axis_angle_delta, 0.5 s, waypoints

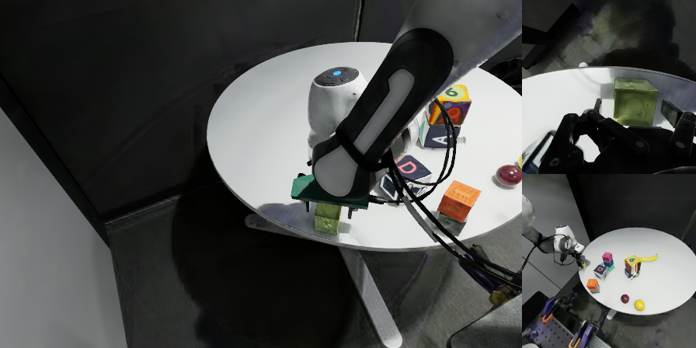R 522 254 38, -2 -2 -100, 67 74 -3, 88. Camera 142 544 655, 66 -24 -71, -43 -90 -9

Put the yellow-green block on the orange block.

position: 0.5 0.3 -1.3; rotation: 0.63 -0.71 -0.31 1.5; gripper: 4.5
